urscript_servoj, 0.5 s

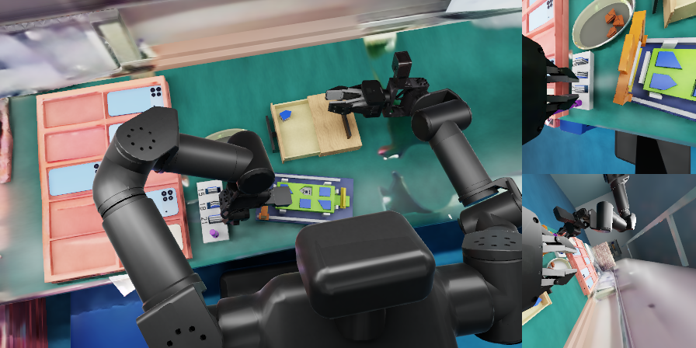R joints -25 -33 25 -76 -47 16 73, 470 -117 243, 8 100 3, 92 -6 -38, 33. L joints -95 24 -129 -117 102 72 27, 256 187 93, 1 30 -95, -100 -1 -1, 25. Camera 65 122 1175, 25 -4 -97, -14 -99 0
servoj([-0.4314, -0.5766, 0.4333, -1.3329, -0.8122, 0.2731, 1.2709]) # right
rq_move(176) # right
servoj([-1.6597, 0.4144, -2.2480, -2.0427, 1.7726, 1.2512, 0.4743]) # left
rq_move(194) # left

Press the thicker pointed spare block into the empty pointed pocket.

rq_move(175) # right
servoj([-1.8163, 0.5281, -2.0373, -2.1521, 1.7494, 1.1506, 0.3565]) # left
rq_move(185) # left
